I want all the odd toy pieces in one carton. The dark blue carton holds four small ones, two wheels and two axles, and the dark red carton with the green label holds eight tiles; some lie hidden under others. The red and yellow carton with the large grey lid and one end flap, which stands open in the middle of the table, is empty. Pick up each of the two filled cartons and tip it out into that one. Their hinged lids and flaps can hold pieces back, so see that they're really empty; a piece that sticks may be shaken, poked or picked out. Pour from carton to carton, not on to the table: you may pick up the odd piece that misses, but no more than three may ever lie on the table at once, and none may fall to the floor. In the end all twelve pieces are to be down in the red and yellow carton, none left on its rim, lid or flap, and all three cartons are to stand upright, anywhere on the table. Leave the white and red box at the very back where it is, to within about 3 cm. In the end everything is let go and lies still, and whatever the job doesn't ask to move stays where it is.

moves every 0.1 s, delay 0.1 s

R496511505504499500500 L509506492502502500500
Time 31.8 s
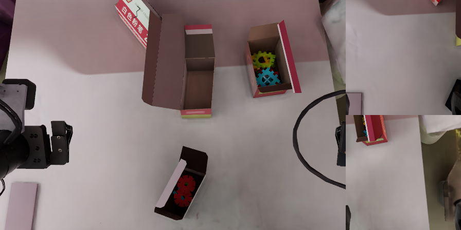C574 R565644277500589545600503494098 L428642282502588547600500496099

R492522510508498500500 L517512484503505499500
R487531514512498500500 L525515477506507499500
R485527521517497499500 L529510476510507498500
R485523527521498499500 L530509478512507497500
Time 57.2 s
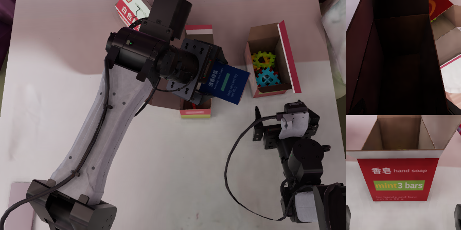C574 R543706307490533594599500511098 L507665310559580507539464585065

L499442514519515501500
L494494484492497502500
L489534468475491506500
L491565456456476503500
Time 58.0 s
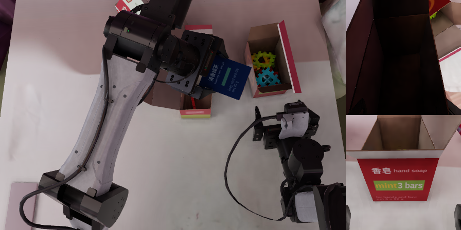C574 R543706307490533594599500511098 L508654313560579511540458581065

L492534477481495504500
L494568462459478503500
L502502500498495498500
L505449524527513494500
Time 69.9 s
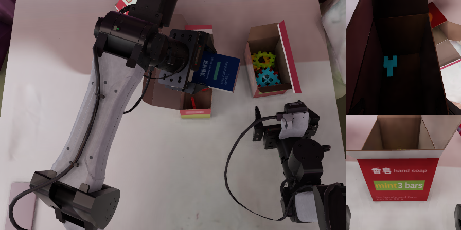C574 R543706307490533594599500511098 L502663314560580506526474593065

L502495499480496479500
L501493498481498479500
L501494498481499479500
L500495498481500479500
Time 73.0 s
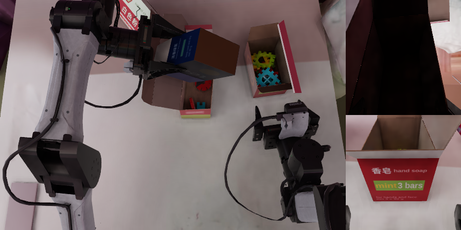C574 R543706307490533594599500511098 L492656320596525490512493599065

L502492495492500494500
L502495496493500496500
L502500498495500497500
L501502499496500498500
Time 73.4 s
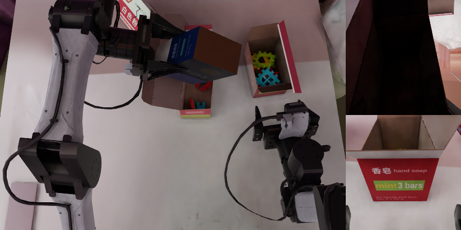C574 R543706307490533594599500511098 L492653319597521489512496599065

L501503500497500499500
L501503500497500499500
L501503500497500499500
L501504500497500499500
L501504500497500499500
R498501508502500500500 L499501499501500501500
R497502516505500500500 L497498498505501502500
R495504527507500501500 L495492496513501505500
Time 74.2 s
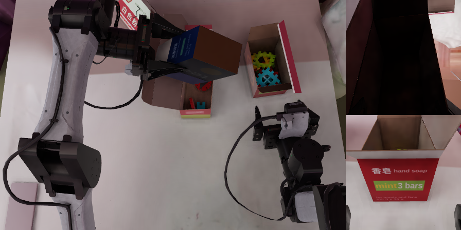C574 R543707308490533594599500511098 L492653319597521489512495599065

R495503533510500501500 L492487494520501508500
R495499535512500501500 L488484493524501511500
R496497535513501501500 L486477491528501512500
R497495530510501501500 L484475491531501512500
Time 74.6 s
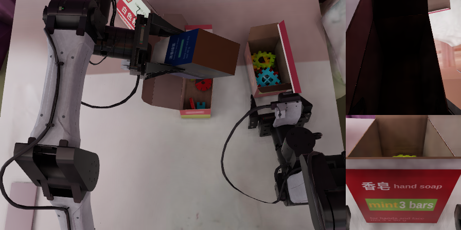C574 R541710317489527596599499512098 L491651318596527491514482597065

R498495527507501501500 L483476492531501513500
R499495519504501501500 L482479492531501514500
R499499514 L481483494530501515500
R500504507499501501495 L480486494530502515500
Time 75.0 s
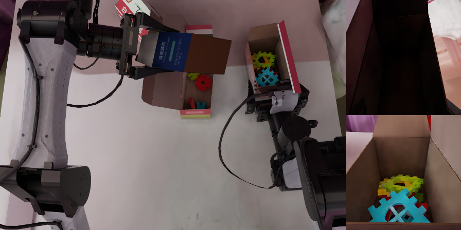C574 R540708326489519598599499512098 L486643316593537499518458589065

R500508503498501501495 L478487494530502516500
R500509501497501501490 L476488494530502516500
R500509501497501501490 L474488494530501517500
R500508501497500501490 L472490494530501518500
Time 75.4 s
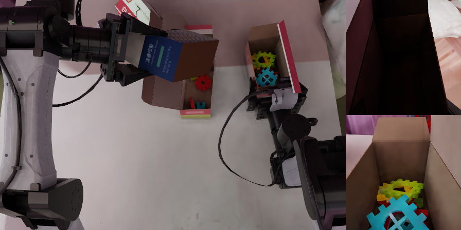C574 R540707327489518598599499512088 L481640313588547507526440576065

R500508501498500501490 L470492496530501518500
R500508501498500501490 L468496497530502519500
R500508501498500501490 L467500499530502519500
R500508501498500501495 L467504500530502521500
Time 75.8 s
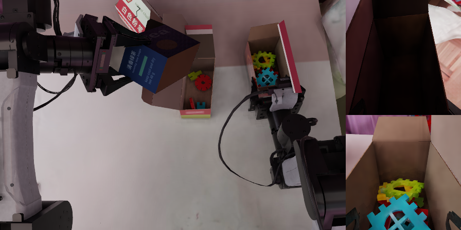C574 R540708326489518598599499512081 L472638310580557519538428558065

R500508501498501501495 L467506501531502521500
R499497501498501501495 L467508503532502522500
R499486500498500501505 L466509505532501523500
R496473496495501496500 L467510508531501523500
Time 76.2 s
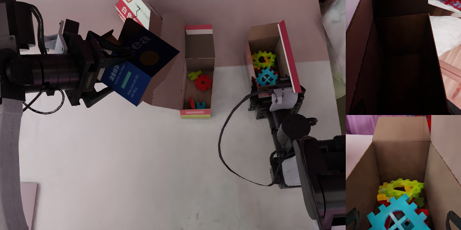C574 R540707327489518598599499511081 L464642307572563529549424543065

R493460493494501492500 L469510510530501523500
R492461493495501490500 L474507512526501519500
R492467490493502485500 L473510512526500520500
R493481487487503480500 L471512512527499522500
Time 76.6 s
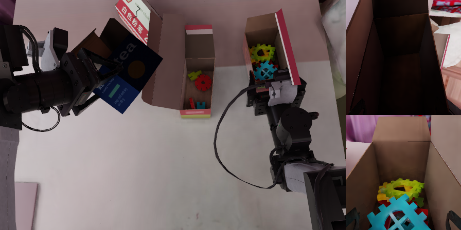C574 R537694326489520597599494512081 L457647306562567540562427528065

R491482483485503476500 L468517511528498525500
R490476483486503473500 L467516513529498527500
R490474483486504472500 L466516515530498528500
R490478482486505472500 L465518517529497529500
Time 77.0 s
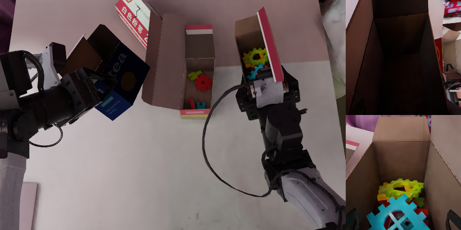C574 R531686321495532595596476514081 L450657305550570550575436516065

R491482479485506472500 L464520518529496529500
R492484477485506471500 L464519519529495530500
R492484477485506471500 L464519520528494530500
R493482476486506472500 L465518520527493530500
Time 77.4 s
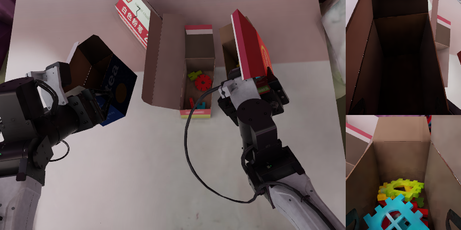C574 R524680316505543590587454517081 L443670304534571561588452507065

R500485481490506479500 L471505521524494524500
R501486481491506480500 L472505520523494524500
R500485481492507480500 L473506520523493524500
R497483483494506481500 L476508517521493522500
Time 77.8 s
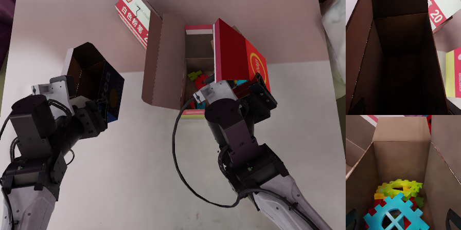C574 R519677311516551585576439522081 L436681305518569570595470505065

R496486486495505484500 L478512516519493521500
R502494488494505485500 L477511518520493521500
R503499489493506486500 L477517518519493521500
R503497491496505489500 L481510516516493517500
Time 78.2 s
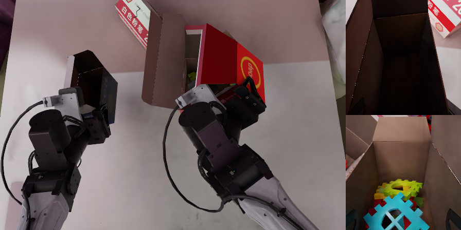C574 R515673307523552582567430525081 L432693305506565576599485505065

R503495493498504492500 L483503516516494513500
R505495495499504494500 L486496517516495510500
R504494497499504495500 L487500515514495508500
R503493498500504496500 L488502511512495507500
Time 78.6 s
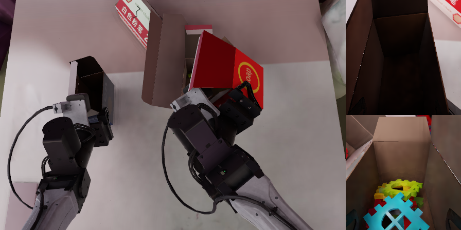C574 R514674305528553580562427527081 L430701306499562578600494506065

R502493498501504496500 L489498511512495507500
R503494499501503497500 L489495508510496506500
R504494500501503497500 L490496506508496505500
R504493500501503498500 L491498504507496505500
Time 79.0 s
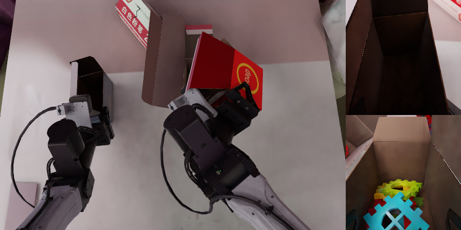C574 R514674304529554579561426528081 L429704308497558581600496506065

R504493501502503498500 L492500503506496504500
R504493501502503498500 L492502503505496504500
R504493501502503498500 L491504501504496504500
R503493501502503498500 L492504500504496504500
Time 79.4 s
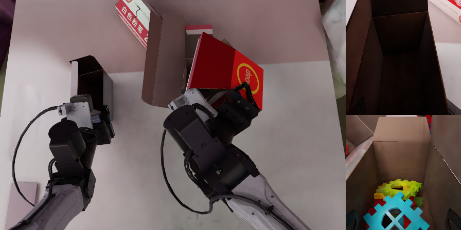C574 R514674304530554579561425528081 L429705309497556583600497506065

R503493501502503499500 L492503498503496503500
R503493501502503499500 L492502498502496503500
R503493501502503499500 L492502497501495503500
R503493501502502499500 L493502498501496503500
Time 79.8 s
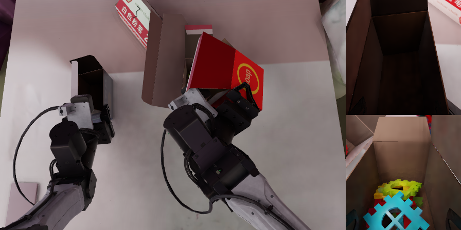C574 R514674304530554579561425527081 L429705310497554584600497505065

R503492501502502499500 L493502497501496503500
R503493500 L492502497501495503500
R503493500 L493502497501496503500
R503494500 L492502497501495503500
R502494500 L492502497501495503500
R503494500 L492502497501495503500
R503494500 L491502497501495503500
R502494500 L491502497501495503500
R503494500 L491502497501495503500
R502494500 L492502497501495503500
R502494500 L492502497501495503500
R502494501 L492502498501496503500
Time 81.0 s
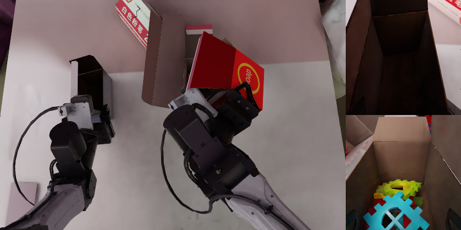C574 R514674304531553579561425527081 L429705310496554584600498506065

R502494500 L492502498501496503500
R502494500 L493502498501496502500
R502494500 L494502497501496502500
R502494500 L494502497501496502500
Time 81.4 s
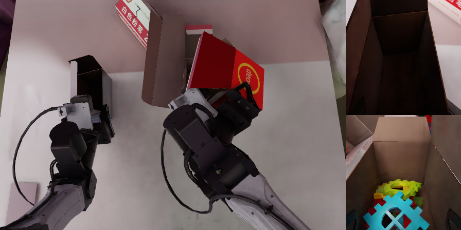C574 R514674304531553579561425527081 L428705310496554584600498506065

R502494500 L494502497500496502500
R502494500 L493503497500496502500
R502495500 L493502498500496502500
R501497500 L493502498500496502500
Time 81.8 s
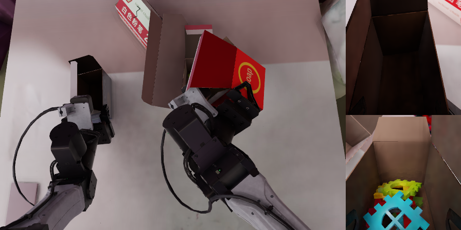C574 R514673304532552579560425526081 L428705310496553584600498506065

L494502498500496502500
L494502498500496502500
L494502498500496502500
L493502497500496502500
R499498502498499496500 L493502498500496502534
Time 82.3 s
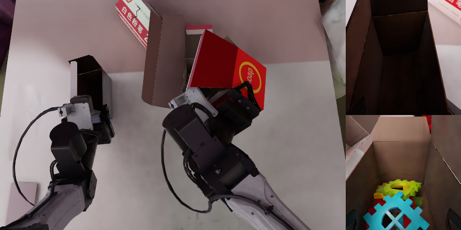C574 R515672304532552579560424525081 L428705310496553584600498506065

R498497503496498492500 L494503498500497502534
R495498506492496485500 L496501498501498502520
R494503506488495478500 L497498499
R493508506485494473500 L497496500
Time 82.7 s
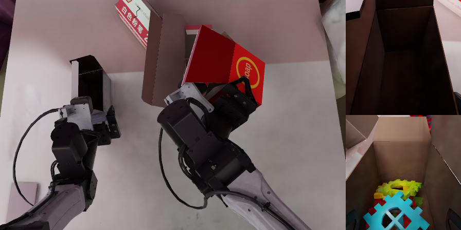C574 R513669306534552579556422527081 L427707309494555583600499508098

R493510504484494471500 L497495502503498501500
R495509504485493470500 L498493493503499501500
R497508503485492469500 L499491484503499501500
R499506502487493472500 L500487472500499501500
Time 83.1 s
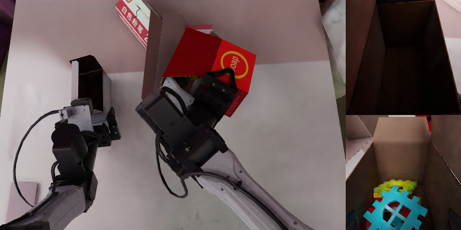C574 R508670309541551575535415539081 L427708307493556582600499508098

R500505502489494475500 L502479466499499501500
R502504501491495481500 L501480471
R502504501491495482500 L501484467492499500500
R500503501492495481500 L502489462484499499500
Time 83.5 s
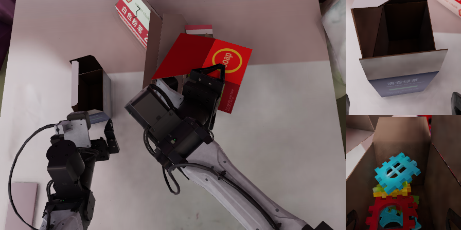C574 R507670311547549574516413547081 L428702298493556583600500509098

R500504501493496484500 L502492470485499499500
R499505501493495483500 L501485477488499500500
R499504501492495482500 L501486478489499500500
R498501503492495481500 L501488483492499500500
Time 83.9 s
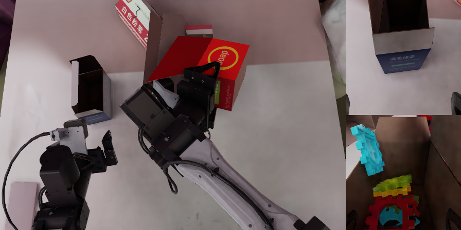C574 R505669312550545574502414551081 L429698288494567574600500509098

R497500503492494480500 L500487491497499500500
R497499502492494479500 L500493497
R498499501492494478500 L499494500
R498498501492494477500 L499490504
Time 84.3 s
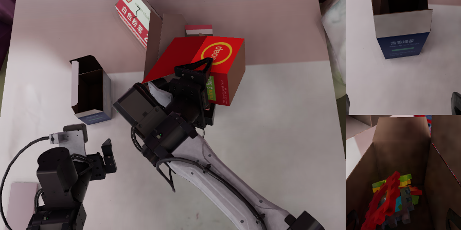C574 R503667313551541575489416554081 L429697285494571570600500509098

R498498501492494477500 L499488505504499500500
R498496501492494477500 L499487506504499500500
R498495502493495477500 L499487507505499500500
R497494502493495477500 L499487507505499500500
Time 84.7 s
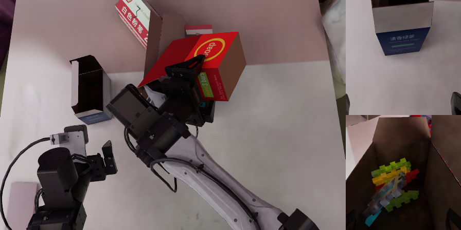C574 R502664314553536577472422556081 L429698284494572569600500509098

R496494502493495477500 L499486507505499500500
R495493502494495478500 L499486507505499500500
R494493502495495479500 L499486507505499500500
R496496503496496483500 L499486508505499500500
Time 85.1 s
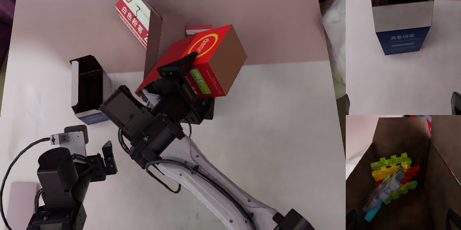C574 R500661314555529578456430556081 L429698284494572569600500509098

R496497503496497485500 L499486508505499500500
R497498502496497485500 L499487507505499501500
R496499502496497485500 L499489506505500501500
R496500501496497487500 L499489506504500501500
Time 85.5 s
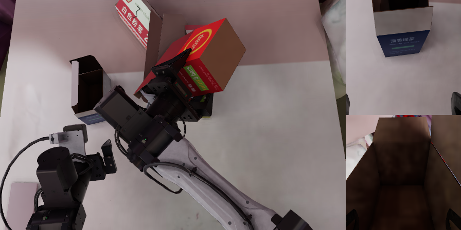C574 R498658315555524580447436555081 L429697285494572569600500509098

R497502500496497487500 L499489506504500501500
R497503500496497487500 L499490505504500501500
R499505499496498489500 L499490505504500501500
R501503499497499492500 L499490505504500501500
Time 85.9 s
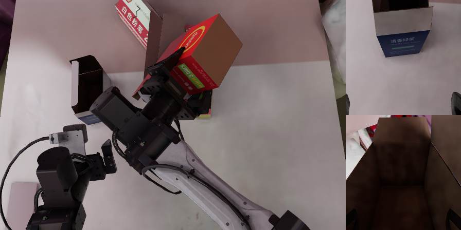C574 R496656315554520582439442554081 L429697285494572569600500509098

R502503499498500494500 L499490505504500501500
R503504498498500495500 L499490505504500501500
R503505498497500496500 L499490505504500501500
R503506498497500496500 L499491505504500500500
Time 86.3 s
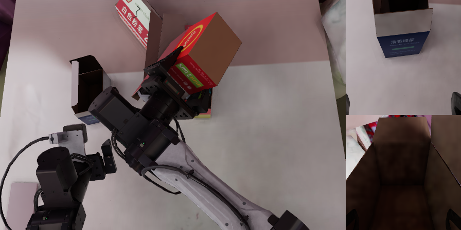C574 R496656315555518582438443554081 L429697285494571570600500509098

R503506498497500496500 L499494504
R503506498497500496500 L500497503
R503506498497500496500 L501498502
R503506498497500496500 L500498502
R503506498497500496500 L500498502
R503506498497500496500 L500498502
R503506498497500496500 L500498502
R503506498497500496500 L500498502
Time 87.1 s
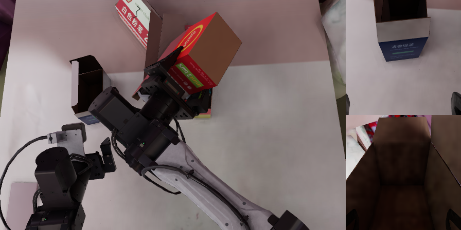C574 R496656315555518582438443554081 L429695286494570571600500509098

R502505499498500497500 L500498502
R502502499 L500498502
L500498502
L500498502
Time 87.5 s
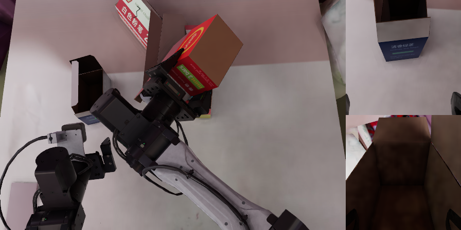C574 R496657315555519581437446555081 L429695286494570571600500509098

L500498502
L500499502
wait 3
R500498501
hold
hold
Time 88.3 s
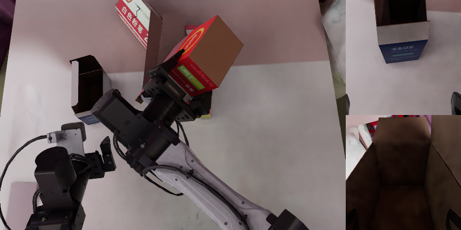C574 R496658315555518581436447555081 L429695286494569572600500509098

hold
hold
hold
R505499501501500505500
R510499502502500509500
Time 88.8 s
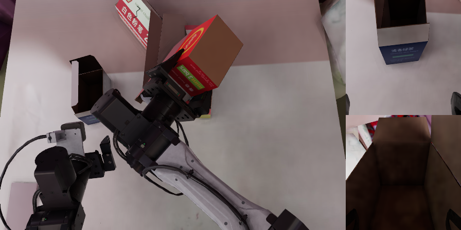C574 R496658315555518581436446555081 L429694287494569573600500509098

R517499504504500517500
R522497506506501524500
R524497509508501530500
R522500510509500532500
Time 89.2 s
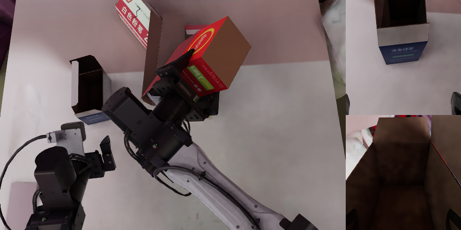C574 R503658315554523581446437555081 L429695287494569572600500509098

R519505509509499533500
R517507510509499533500
R515507511509499534500
R514506512509499535500
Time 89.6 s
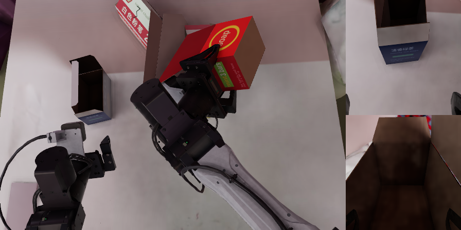C574 R511660317550530581463423552081 L429695287494569572600500509098

R513507511510498535500
R512507511510498535500
R510507511511498536500
R508507512511498536500
